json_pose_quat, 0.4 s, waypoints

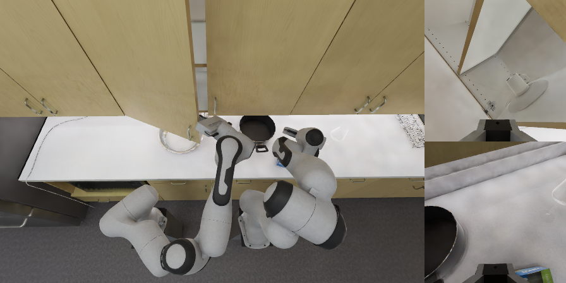R 374 -533 295, 49 -24 -84, -44 -90 -1, 0. L 383 1 471, 60 80 6, 64 -42 -65, 0. Camera -160 -46 1230, 48 -1 -88, -1 -100 1
{"right": {"position": [0.374, -0.533, 0.295], "rotation": [0.062, 0.933, -0.219, 0.277], "gripper": 0.000}, "left": {"position": [0.383, 0.001, 0.471], "rotation": [0.531, -0.680, -0.077, -0.500], "gripper": 0.000}}

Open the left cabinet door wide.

{"right": {"rotation": [0.062, 0.933, -0.219, 0.278]}, "left": {"position": [0.376, 0.005, 0.470], "rotation": [0.543, -0.677, -0.086, -0.489]}}
